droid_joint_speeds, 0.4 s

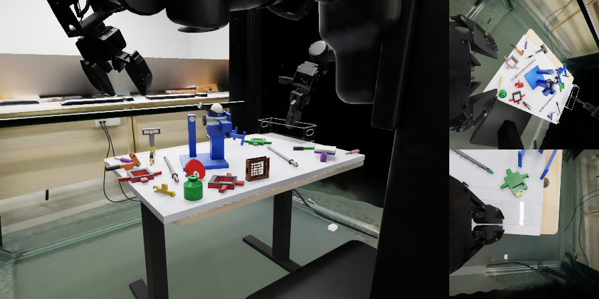R joints 102 -122 -92 -83 -118 54 -33, 500 -316 64, 26 7 -96, 11 -99 -4, 2. L joints 50 61 67 -119 17 39 -87, 298 472 247, 24 -45 -86, -84 -54 4, 82. Camera -407 690 313, 79 -55 -26, -57 -82 0

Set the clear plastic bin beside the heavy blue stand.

[0.15, 0.26, -0.08, -0.67, -0.16, -0.47, -0.29, 1.00, 0.00, 0.00, 0.00, 0.00, 0.00, 0.00, 0.00, 0.00]
